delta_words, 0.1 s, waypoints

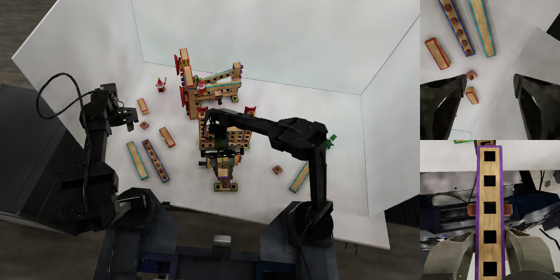R 57 821 326, 10 64 -76, 98 -17 -1, 31. L -310 745 466, -11 98 14, -97 -7 -24, 55. Camera 996, 1 87 50, 100 -1 0

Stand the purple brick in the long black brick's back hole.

R right 2 down 9 away 2 tipaway 0 close 31 L left 2 up 2 away 4 tipaway 1 open 1
